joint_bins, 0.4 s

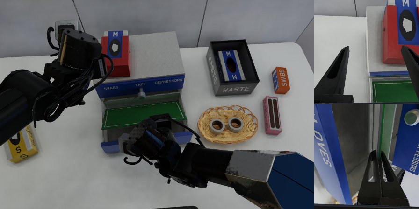R joints 59 113 -62 0 -36 -51, 305 -20 97, 79 13 -60, 60 4 80, 4. L joints -35 108 -93 25 31 -24, 419 146 234, 82 5 -56, 7 -100 1, 71. Camera 43 -8 686, 47 -2 -88, -5 -100 0

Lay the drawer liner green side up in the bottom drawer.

129 133 146 94 120 121 0 155 115 149 127 102 141 184
